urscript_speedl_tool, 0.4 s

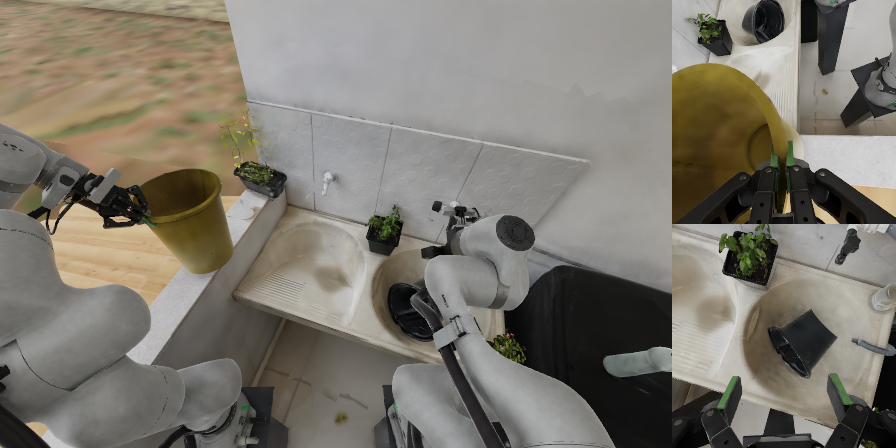R 319 675 464, 0 89 46, 100 0 0, 91. L -496 551 489, 62 78 2, -24 21 -95, 9. Camera 1072, 0 75 66, 100 0 0

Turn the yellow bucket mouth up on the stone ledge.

speedl(in_tool([0.000, 0.000, 0.000, 0.00, 0.00, 0.00]), a=5) # right
rq_move(0) # right
speedl(in_tool([0.000, -0.001, 0.000, 0.01, 0.00, 0.00]), a=5) # left
rq_move(254) # left
